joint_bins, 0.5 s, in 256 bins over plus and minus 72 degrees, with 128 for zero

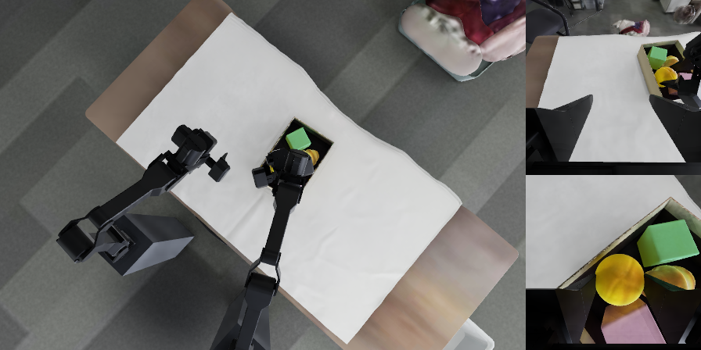R joints 26 152 129 -40 -16 -28, 525 59 61, 27 44 -86, 85 -53 -1, 56. L joints -4 91 58 -17 -3 -3, 419 229 184, 65 0 -76, 0 -100 0, 85. Camera 347 -40 1464, 8 8 -99, 68 -74 0

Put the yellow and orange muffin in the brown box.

128 131 127 131 129 128 46 128 128 128 128 128 128 253
